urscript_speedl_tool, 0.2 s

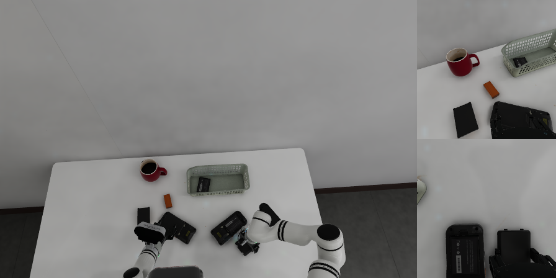R 160 1257 215, 0 100 0, 61 0 -79, 61. L -167 1185 267, 16 74 66, 96 3 -26, 55. Camera 1275, 0 87 49, 100 0 0

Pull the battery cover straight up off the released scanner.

speedl(in_tool([0.002, -0.003, 0.000, 0.00, 0.00, 0.00]), a=5) # right
rq_move(0) # right
speedl(in_tool([-0.004, -0.125, -0.001, 0.25, 0.09, -0.28]), a=5) # left
rq_move(1) # left
